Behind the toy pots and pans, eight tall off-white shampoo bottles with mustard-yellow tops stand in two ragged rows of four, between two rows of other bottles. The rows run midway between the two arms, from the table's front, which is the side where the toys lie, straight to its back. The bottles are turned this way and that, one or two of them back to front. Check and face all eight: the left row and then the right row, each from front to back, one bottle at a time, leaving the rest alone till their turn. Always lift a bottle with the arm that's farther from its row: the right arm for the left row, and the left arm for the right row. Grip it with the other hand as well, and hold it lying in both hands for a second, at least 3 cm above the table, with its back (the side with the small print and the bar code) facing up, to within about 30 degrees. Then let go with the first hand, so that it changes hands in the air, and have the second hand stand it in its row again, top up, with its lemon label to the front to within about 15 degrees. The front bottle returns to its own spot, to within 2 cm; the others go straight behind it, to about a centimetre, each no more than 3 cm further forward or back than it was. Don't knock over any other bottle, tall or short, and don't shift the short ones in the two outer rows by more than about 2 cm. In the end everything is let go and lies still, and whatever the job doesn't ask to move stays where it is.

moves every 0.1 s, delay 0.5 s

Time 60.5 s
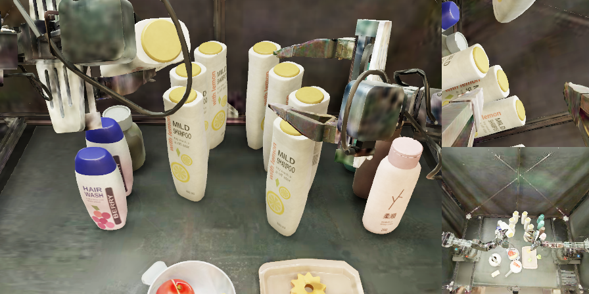C542 R515567357415515551509410542053 L479555356566543561494422562039

R489509525477513497500 L505496487477511489490
R488508525477513497500 L512505488477509489490
R487509525477513498500 L518514489476509490490
R487510523478512498500 L524521493476506490490
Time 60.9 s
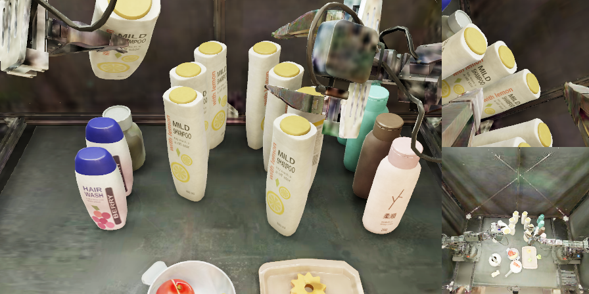C542 R514565365424528559517422560053 L474550357575554539502439579039

R487510520479510497500 L528527499475504491490
R490510515485507498500 L524520502481501493490
R491511512486506498500 L521521506483499494490
R490512511486506498500 L522525508484498495490
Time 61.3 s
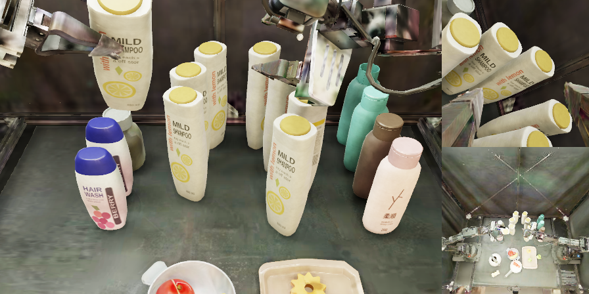C542 R511565373435545561527438574053 L476553353583554515510459591039

R490512512485507498500 L522529511483497495490
R491514511486506498500 L520531513485496495490
R491514509486506498500 L518532514486496495490
R490515508486506497500 L517533516486495496490
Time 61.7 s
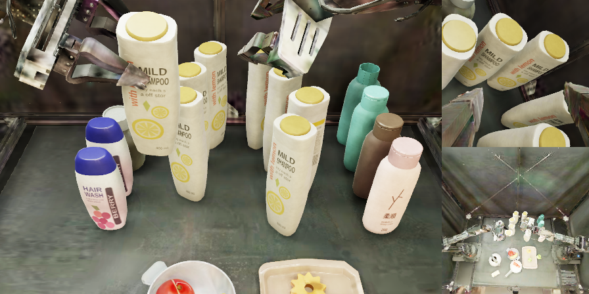C542 R508565378441557558533452581053 L482561353586551502512476596039

R493513507490504498500 L513522512489496497490
R493515504490504498500 L511523512492495497490
R492518502488505498500 L511528512493496496490
R491520500487505498500 L511535514493495497490
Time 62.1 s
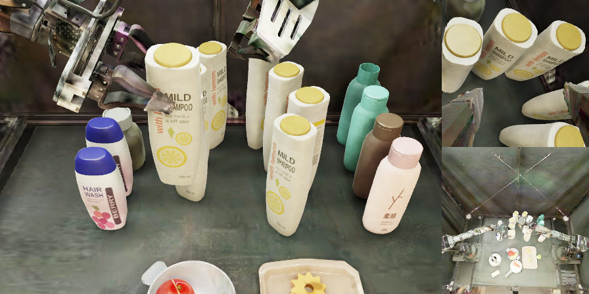C542 R505567381447568551540467586053 L488574355588547494512490599039

R493517502490505499500 L508525512493495498490
R492519499490505499500 L505521509494496498490
R491521496490505498500 L503520505496497498490
R491521495490504498500 L503520504496497498490
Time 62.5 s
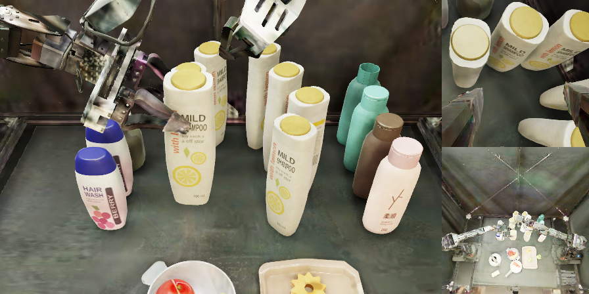C542 R502569381450575544544478587053 L491585358589545492511496599039

R492520495491503499500 L503517504496497499490
R494514497494502500500 L503509503496497498490
R494514497495502499500 L502506503496497498490
R494514497496502499500 L502505502496498498490
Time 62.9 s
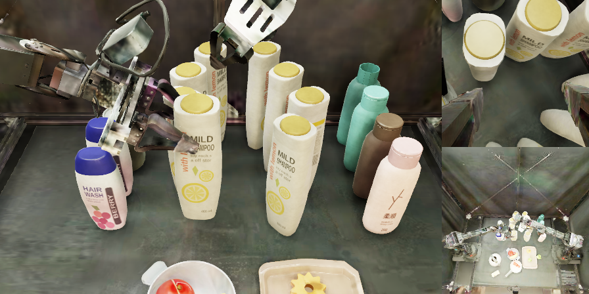C542 R500573380454580537549488587053 L493595360589544493509498600039

R494514496496501499500 L503505503496498499490
R495514496496501499500 L503504503497498499490
R494513495496501499500 L503504504497497499490
R494513495496501499500 L502504503497498498490
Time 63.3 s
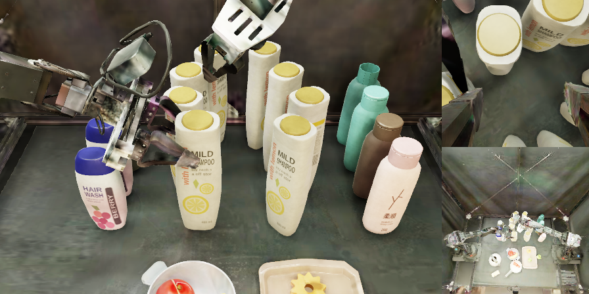C542 R498577378455583532551494586053 L493600361589544493508499600039

R494513495496501499500 L502504503497498498490
R495510496 L502501503497498498490
R496508498 L502499503497497499490
R496507498 L502498504497497499490
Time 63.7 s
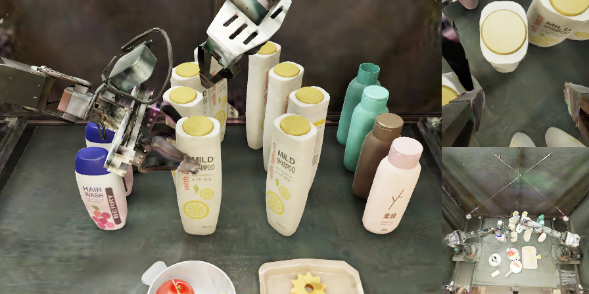C542 R498579377457585530553497585053 L493602361589545493508499600039

R497507499 L503497503497498498490
R497507499 L502498502498498499490
R497507499 L501498502
R497506499 L501499502
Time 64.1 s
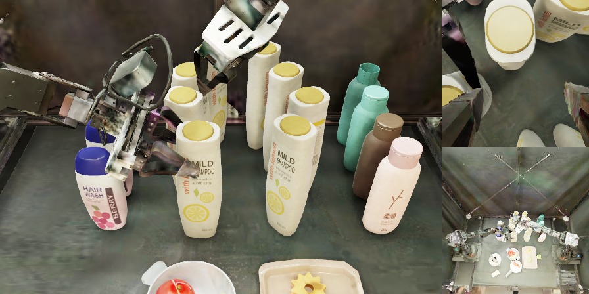C542 R497581376457586528554499584053 L493604360589544493508499600039

R499503499 L501499501
R499502499 L501498501
R500502500
hold
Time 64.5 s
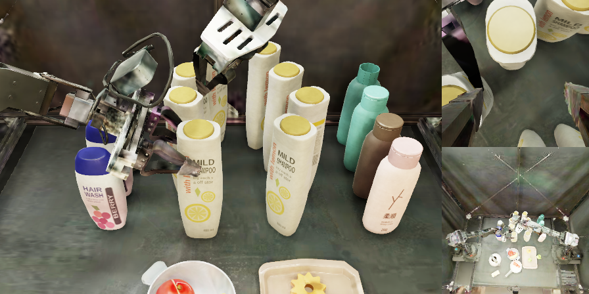C542 R496581376457586528554500584053 L493604361590544494506501600039

hold
hold
hold
hold
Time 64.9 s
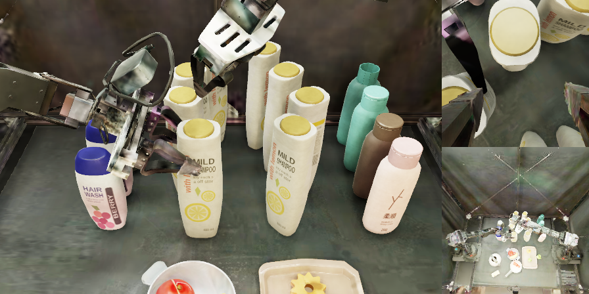C542 R496582376457586527554500584053 L493604361590544494506502600039

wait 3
L500503500
L500505500
L500505500
L499506499
L499504498
L498504498
